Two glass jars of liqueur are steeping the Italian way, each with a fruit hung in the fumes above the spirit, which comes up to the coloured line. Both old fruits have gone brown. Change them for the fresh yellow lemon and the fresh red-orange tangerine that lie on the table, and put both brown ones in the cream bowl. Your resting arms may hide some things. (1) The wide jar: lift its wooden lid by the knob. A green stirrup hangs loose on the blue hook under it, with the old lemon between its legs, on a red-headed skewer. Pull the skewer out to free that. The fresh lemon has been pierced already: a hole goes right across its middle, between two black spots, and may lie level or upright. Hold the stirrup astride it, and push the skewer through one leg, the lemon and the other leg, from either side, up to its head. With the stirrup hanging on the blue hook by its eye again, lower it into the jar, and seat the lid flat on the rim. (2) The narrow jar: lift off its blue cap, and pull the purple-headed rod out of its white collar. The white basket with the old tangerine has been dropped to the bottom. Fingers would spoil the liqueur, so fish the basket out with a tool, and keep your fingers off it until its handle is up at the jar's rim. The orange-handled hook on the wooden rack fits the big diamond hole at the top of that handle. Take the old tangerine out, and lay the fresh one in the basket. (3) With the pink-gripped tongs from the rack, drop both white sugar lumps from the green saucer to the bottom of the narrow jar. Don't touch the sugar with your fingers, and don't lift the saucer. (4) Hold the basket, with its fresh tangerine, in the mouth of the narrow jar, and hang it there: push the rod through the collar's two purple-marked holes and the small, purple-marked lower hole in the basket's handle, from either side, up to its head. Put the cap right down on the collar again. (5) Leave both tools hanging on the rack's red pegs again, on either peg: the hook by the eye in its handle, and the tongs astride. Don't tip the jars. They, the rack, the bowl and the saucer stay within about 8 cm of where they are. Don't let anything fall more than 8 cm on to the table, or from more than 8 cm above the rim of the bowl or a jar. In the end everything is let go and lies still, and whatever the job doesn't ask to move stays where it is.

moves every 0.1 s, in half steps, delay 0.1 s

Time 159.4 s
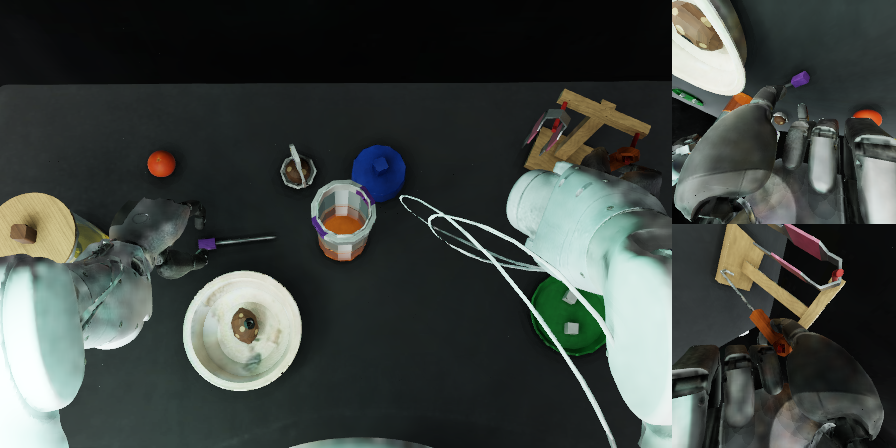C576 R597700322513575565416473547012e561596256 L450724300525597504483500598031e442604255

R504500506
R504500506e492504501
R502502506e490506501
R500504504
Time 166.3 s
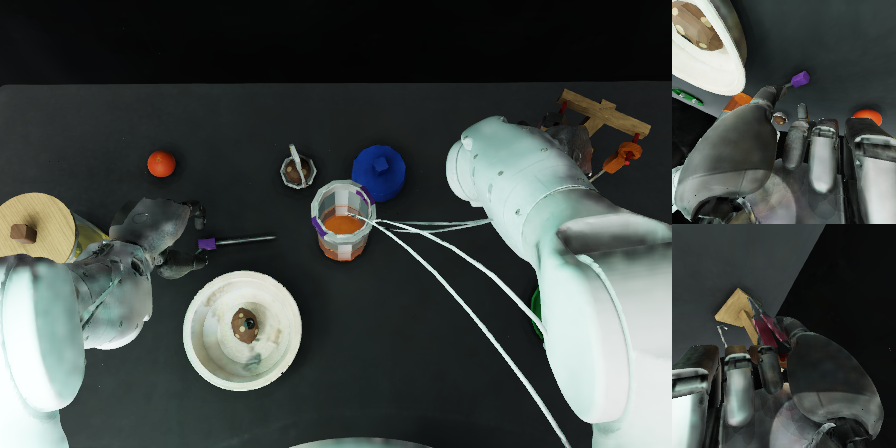C576 R574704333501590544405487530018e552602257 L450724300525597504483500598031e442604255

R493496488
R495494490
R493490486
R491488485
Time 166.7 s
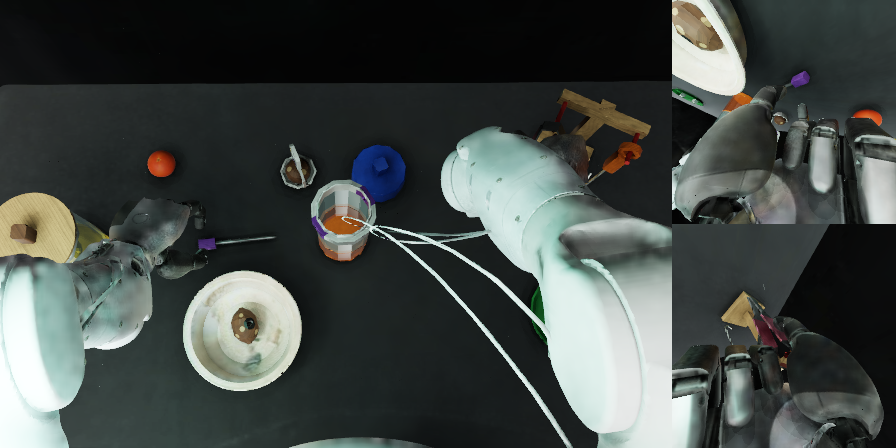C576 R572703328501590544405487530018e552598256 L450724300525597504483500598031e442604255

R493490488
R495492488
R495494490
R487480477
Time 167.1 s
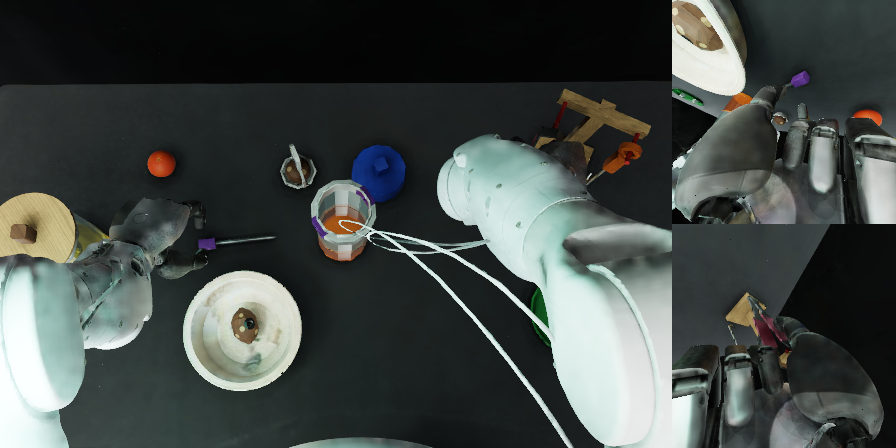C576 R571701326501590544405487530018e551595255 L450724300525597504483500598031e442604255

R482466463
R489476479
R496492496
hold
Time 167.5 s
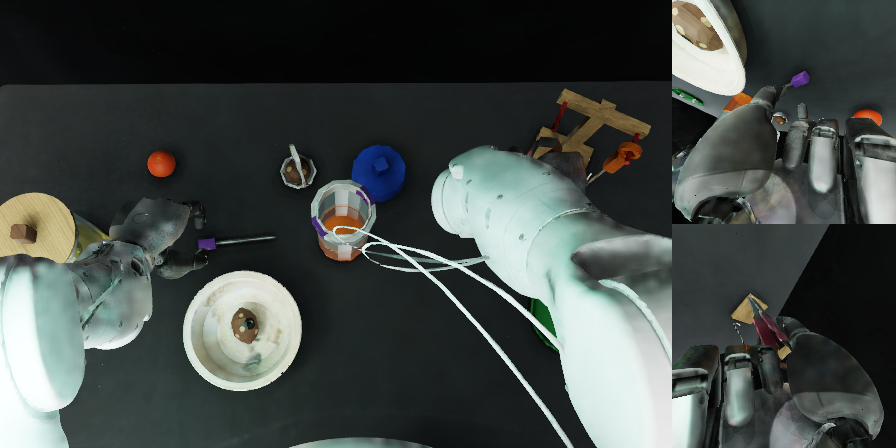C576 R568696321501590544405487530018e551590251 L450724300525597504483500598031e442604255

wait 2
R500470500
R500440500
R500428502
R500430500
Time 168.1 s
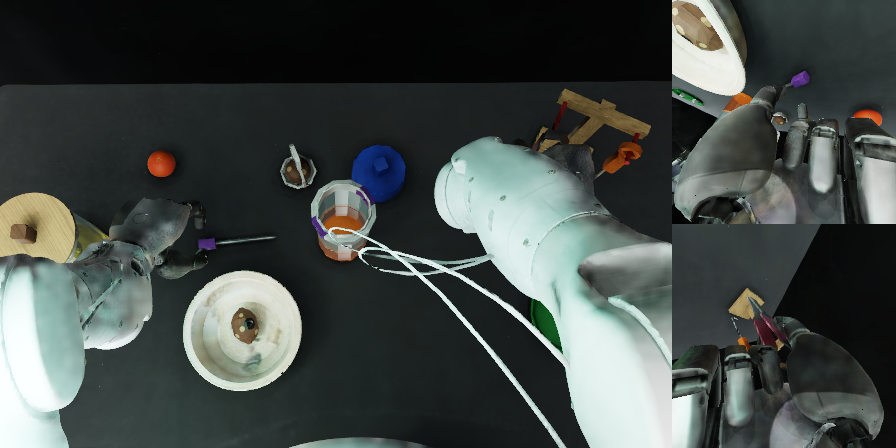C576 R568690321501590544406487530018e550586249 L450724300525597504483500598031e442604255

R500460500
R500490500
hold
hold
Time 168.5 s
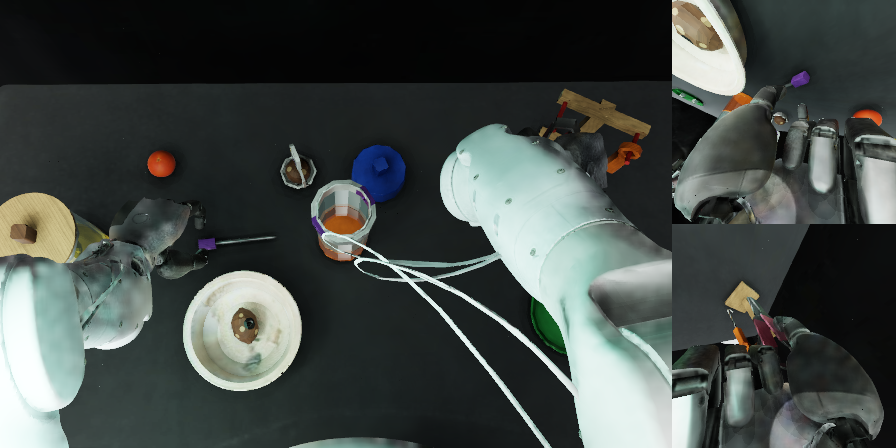C576 R568681321501590544406487530018e549580245 L450724300525597504483500598031e442604255

hold
Re502500500
R500506502500496500490e508502502
R500512502498492502490e516504507
R500520500496490504490e523504509
R498526500494486504490e531508512
R498530498494484506490e539510512
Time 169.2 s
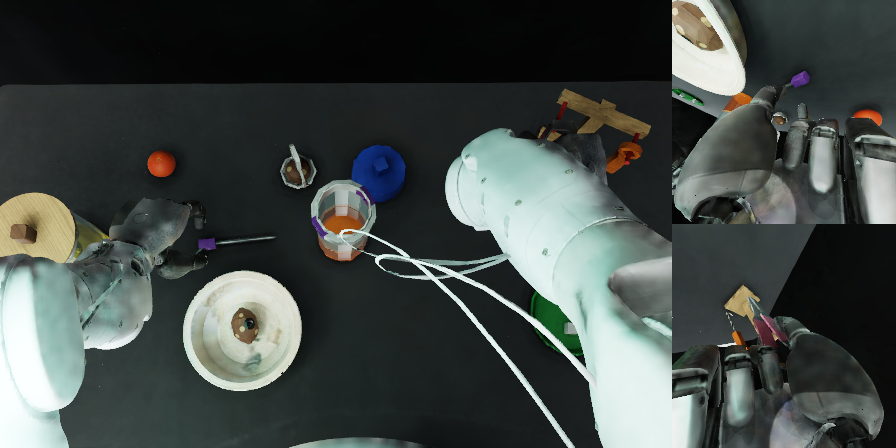C576 R568684321497591542404486524018e553581246 L450724300525597504483500598031e442604255

R496534498494482508490e547512513
R494538498492478507490e553516515
R492542496491476509490e557520514
R490544493493474512490e563524512
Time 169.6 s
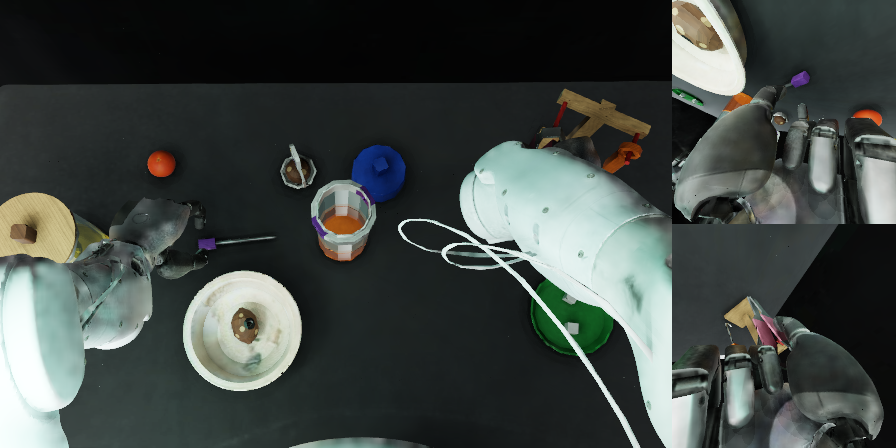C576 R567692321487592536402482510018e563584249 L450724300525597504483500598031e442604255

R488544493495472514490e569528510
R487544491497472514490e574532507
R485542489497470514490e576536503
R483540487499470516490e576538497
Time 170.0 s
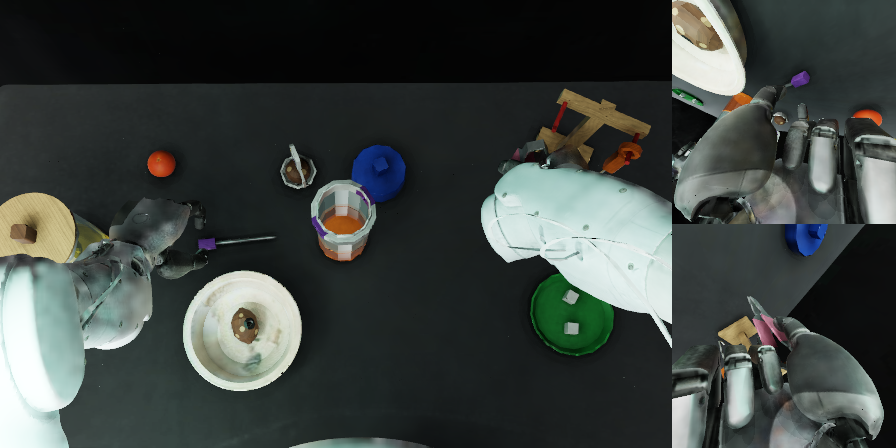C576 R564701319471592528404473489018e578590250 L450724300525597504483500598031e442604255

R483534485501470518490e579540491
R485530481503470518490e581544485
R489526481507470518490e581546479
R491520479509472517490e578548473
